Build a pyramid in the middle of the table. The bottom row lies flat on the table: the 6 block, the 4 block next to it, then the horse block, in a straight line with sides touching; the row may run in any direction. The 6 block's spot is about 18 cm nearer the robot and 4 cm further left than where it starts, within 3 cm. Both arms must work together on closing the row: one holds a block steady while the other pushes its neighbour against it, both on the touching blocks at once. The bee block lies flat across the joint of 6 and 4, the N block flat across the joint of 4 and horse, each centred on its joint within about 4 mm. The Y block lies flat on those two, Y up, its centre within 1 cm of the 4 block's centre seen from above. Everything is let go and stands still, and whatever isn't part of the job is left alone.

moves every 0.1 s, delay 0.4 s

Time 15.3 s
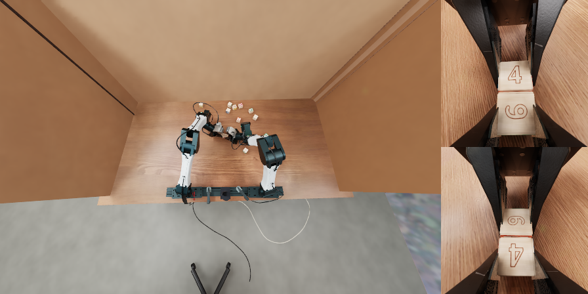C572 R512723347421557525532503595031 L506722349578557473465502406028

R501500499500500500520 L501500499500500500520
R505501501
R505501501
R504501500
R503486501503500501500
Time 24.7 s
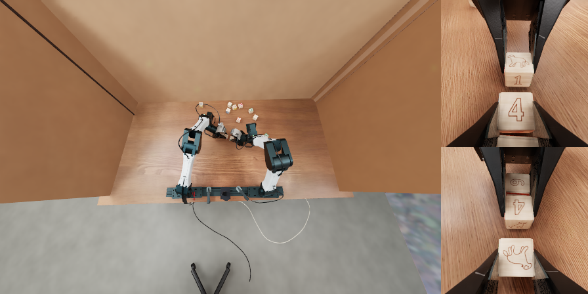C572 R523721342430567524533500594031 L513721346584545470468497405031

R499498503
hold
hold
hold
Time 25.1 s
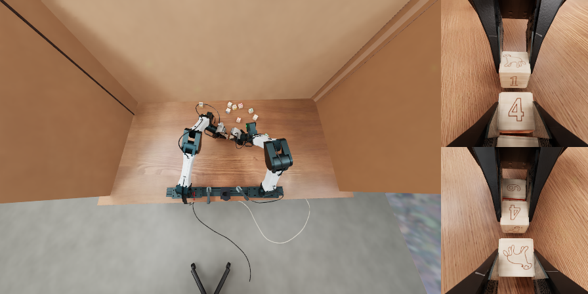C572 R523720344430567526533499594031 L513721346584545470468497405031

hold
R498503500498499499490
R496505499497498499490
R495505499498498499490
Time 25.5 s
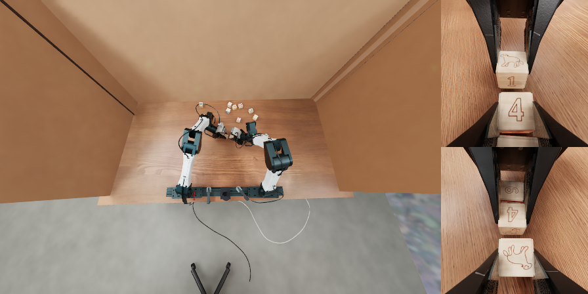C572 R523720344430567525533498594031 L513721346584545470468497405031

R494503500
R493502501
R494502502
R495502503
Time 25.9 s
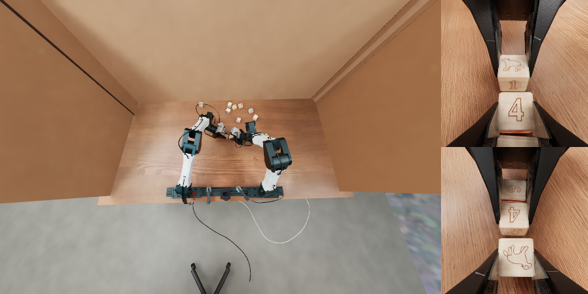C572 R522721344430568522531501595032 L513721346584545470468497405031

R497502504
R499501504
R499500504
R499499504
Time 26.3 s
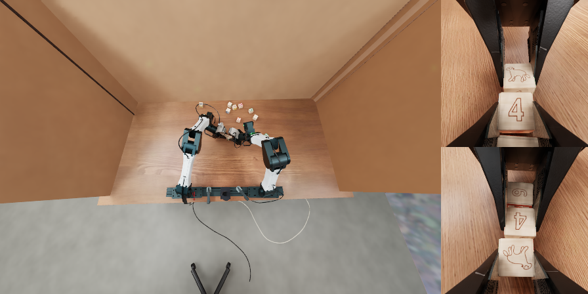C572 R519722344430568520529501596032 L513721346584545470468497405031

R499499504
R499499504
R499499504
R499499503
R499499502
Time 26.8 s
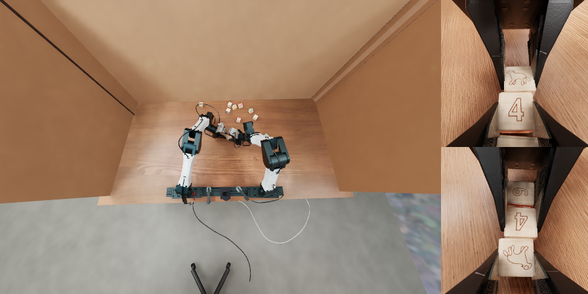C572 R519722344430568521530502595032 L513721346584545470468497405031

R499499502
hold
hold
hold
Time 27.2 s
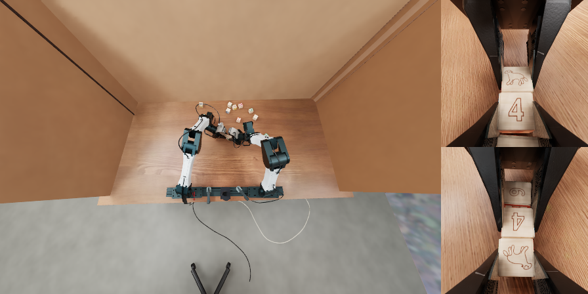C572 R519722344430568522531502595032 L513721346584545470468497405031

hold
L500500500500500500531
L500500500500500500531
L500500500500500500520
R504503496
R504503496
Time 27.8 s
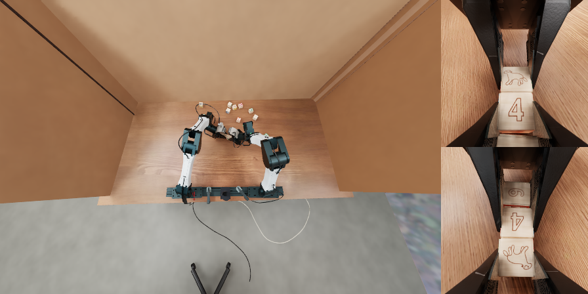C572 R518722345430568522531500595032 L513721346584545470468497405050

R504503496
R502503497 L498486504504500500500
R500503497 L495471507507500500500
R499503497 L493458511511499499500
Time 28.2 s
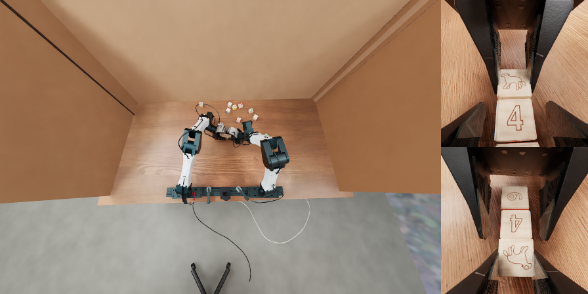C572 R518721346430568523530500595032 L513721346584545470468497405061

R499502497 L493455513512499499500
R500503498 L481452514515499503500
R500502498 L468456514515498508500
R500503498 L460461515515497510500
R500502498498500499531 L454468515514496513500
R500502498498500499531 L451474512513496515500
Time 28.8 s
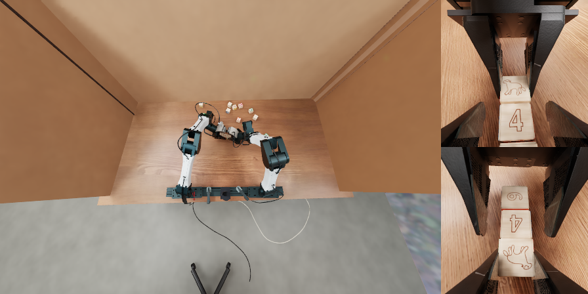C572 R518721346430568523530500595032 L512715346584546471467501406061

R500502499498500500519 L449479509512497517500
L461482506509498513500
L461483506509498513500
R499498501 L458481508510498514500
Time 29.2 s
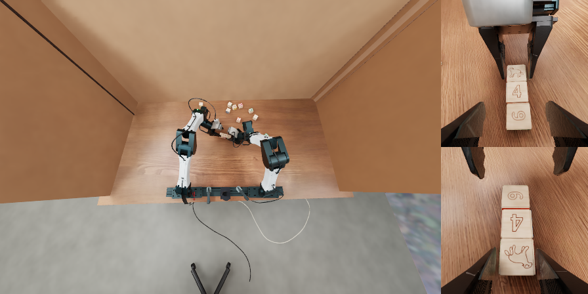C572 R518722345430568522530501595061 L500709350579557479470506405061

R499498502 L451477511512497516500
R499498501 L459474511512497513500
R499499501 L458474511511497514500
L455475509510497515500
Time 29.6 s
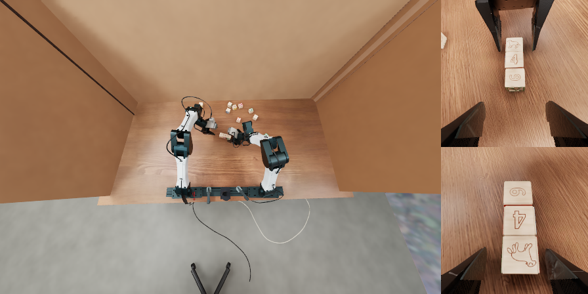C572 R518722345430569521530502595061 L488709351570569483472506404061

L449477509510497517500
L457477508510497514500
R500485503503500500500 L457476507510497515500
R500471507505500501500 L456476506509497516500
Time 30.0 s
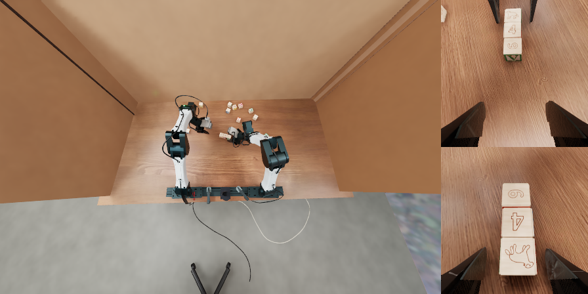C572 R518722345430568521531501595061 L478707353563577488474507404061

R500456512508500502500 L450476507509497517500
R500453515511500503500 L456477506508497515500
R509455512511502503500 L454476506509497516500
R519463503507504502500 L452475505508497517500
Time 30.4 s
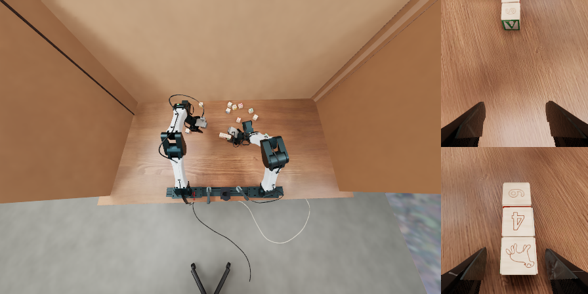C572 R518722345431569520531504595061 L467706355553585493475507403061

R528468498504506502500 L446474506509497518500
R524476496503505502500 L456474505508497515500
R529485494502506501500 L457485503505498515500
R535491491501507501500 L457493502503498515500
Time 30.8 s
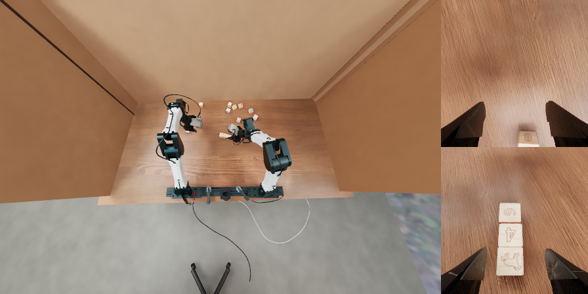C572 R519712348430567525532498595061 L455705356541591497477507403061

R545491492502510501500 L453501502501498516500
R533489493503507501500 L461501501500498513500
R532489494504506501500 L474512501497499509500
R535490494504507500500 L486524500493500505500
